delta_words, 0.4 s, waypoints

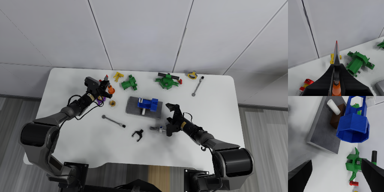R 129 876 264, -47 58 66, -11 -79 61, 88. L -212 821 421, 44 40 80, 87 1 -49, 10. Camera 958, -1 92 38, 100 1 0

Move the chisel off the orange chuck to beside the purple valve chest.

R near 1 tipaway 0 open 1 L up 9 away 2 tipaway 1 tipright 1 close 10
